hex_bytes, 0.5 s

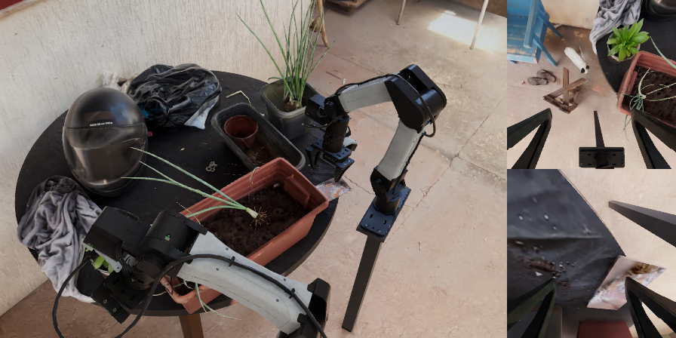R 212 1067 983, -11 98 -15, 73 -3 -68, 84. L -224 780 443, -40 88 25, 53 1 85, 98. Camera 1090, 0 73 68, 100 0 0

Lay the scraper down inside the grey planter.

7D38508027E57FA799253800800800800800800000
